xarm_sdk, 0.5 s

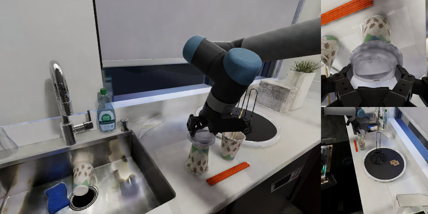R 499 230 154, 41 -11 -91, 26 97 0, 70. Camera 129 555 457, 84 -35 -41, -37 -93 3
arm.set_servo_cartesian([498.8, 230.3, 153.5, 179.7, 25.0, 164.9])
arm.set_gripper_position(699)

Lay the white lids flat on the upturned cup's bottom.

arm.set_servo_cartesian([497.6, 231.7, 144.0, 180.0, 24.9, 164.9])
arm.set_gripper_position(300)
